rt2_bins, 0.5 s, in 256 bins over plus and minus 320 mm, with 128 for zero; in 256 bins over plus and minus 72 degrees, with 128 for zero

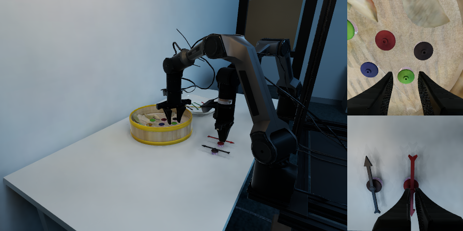R 172 116 35, 0 0 -100, -2 -100 0, 8. L 384 101 51, 0 0 -100, -60 -80 0, 34. Camera -8 784 399, 46 -80 -38, -87 -50 0

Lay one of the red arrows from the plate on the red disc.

0 128 128 128 128 128 128 247 128 128 128 128 128 128 167
